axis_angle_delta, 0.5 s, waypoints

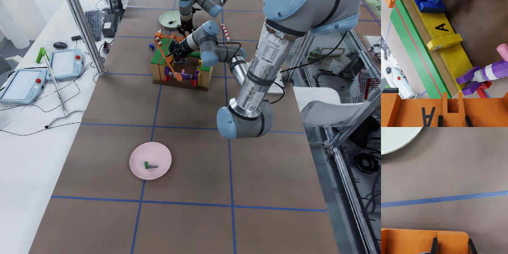R 457 -329 65, -4 -25 -97, -99 15 0, 41. L 531 70 197, 68 -19 -71, -52 55 -65, 31. Camera 377 1112 1026, 3 -58 -82, -100 -4 0

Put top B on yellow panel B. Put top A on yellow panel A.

right position: 0.0 0.0 0.0; gripper: 0.0
left position: 0.3 -9.1 0.6; rotation: 0.72 -0.18 -0.67 38.4; gripper: 0.0
